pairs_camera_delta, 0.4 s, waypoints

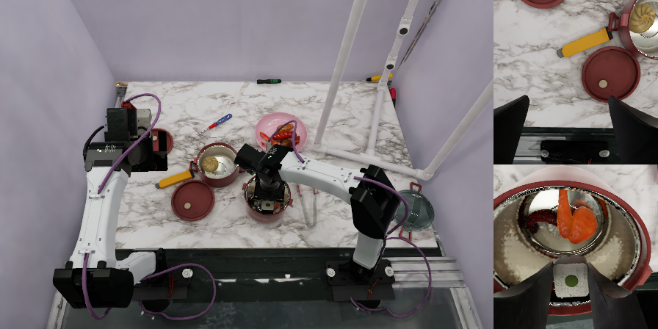R 67 112 960, 6 30 95, 99 10 -9, 38. L -275 -3 856, -3 -9 100, 100 -2 3, 86. Camera 972, 1 -49 -87

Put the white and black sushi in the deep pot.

R: position x=-7 y=+13 z=+30 rotation rx=+0.0 ry=-0.6 rz=-0.2 grip=-5 | L: position x=+0 y=+0 z=+0
